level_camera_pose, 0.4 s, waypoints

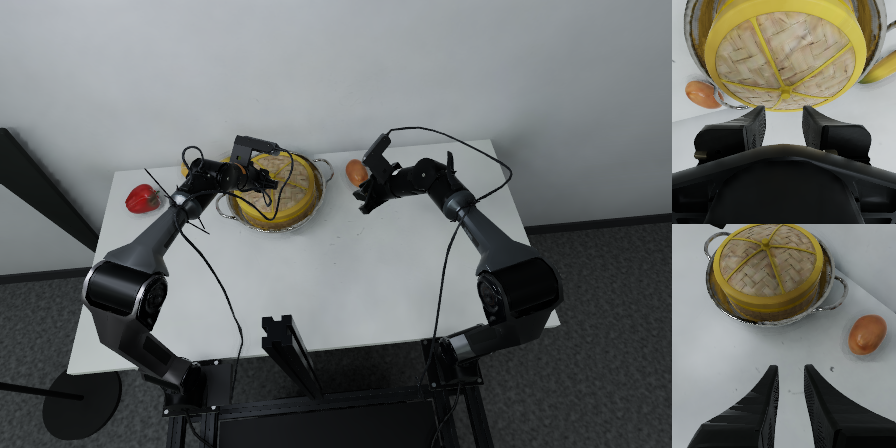R 43 737 500, -56 74 36, 56 2 83, 19. L -204 749 552, 18 81 56, -95 -1 30, 33. Camera 949, -2 87 49, 100 2 0
R511684375444574536556502583019 L449687388518581556405499530033

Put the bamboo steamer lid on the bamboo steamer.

L449687388518580557405499530034
